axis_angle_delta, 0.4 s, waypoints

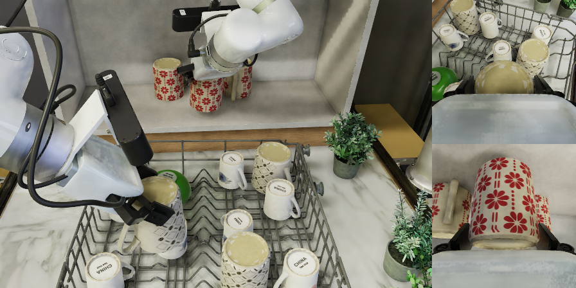R 214 -5 195, 74 18 -64, -23 97 0, 80. L -205 95 197, 22 -67 -71, -95 -31 0, 80. Camera -619 48 601, 80 -8 -59, -9 -100 1

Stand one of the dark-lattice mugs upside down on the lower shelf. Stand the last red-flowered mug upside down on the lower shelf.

right position: 2.2 -0.1 -0.4; rotation: 0.00 0.00 -1.00 3.0; gripper: 6.0
left position: 0.0 0.0 0.0; gripper: 6.0
